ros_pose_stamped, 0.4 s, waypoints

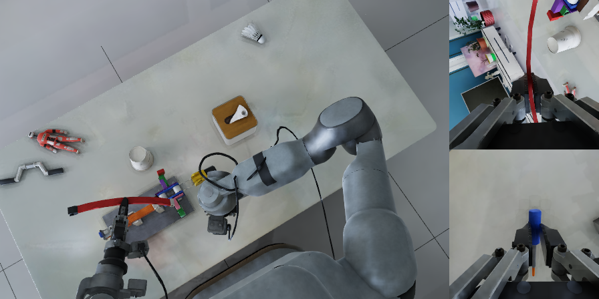R 265 -54 37, 0 0 -100, 51 86 0, 14. L 388 163 262, 79 -43 -44, -25 43 -87, 5. Camera 143 0 1365, 21 -12 -97, -48 -88 0
right_pose: {position: {x: 0.2653, y: -0.0540, z: 0.0369}, orientation: {x: -0.266, y: -0.964, z: 0.000, w: 0.001}}
right_gripper: {position: 0.0136}
left_pose: {position: {x: 0.3876, y: 0.1628, z: 0.2617}, orientation: {x: -0.336, y: 0.780, z: -0.414, w: 0.327}}
left_gripper: {position: 0.0047}

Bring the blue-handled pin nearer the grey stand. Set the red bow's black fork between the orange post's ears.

right_pose: {position: {x: 0.2638, y: -0.0485, z: 0.0283}, orientation: {x: -0.263, y: -0.965, z: 0.000, w: 0.000}}
right_gripper: {position: 0.0000}
left_pose: {position: {x: 0.3916, y: 0.1624, z: 0.2668}, orientation: {x: -0.331, y: 0.776, z: -0.420, w: 0.336}}
left_gripper: {position: 0.0000}
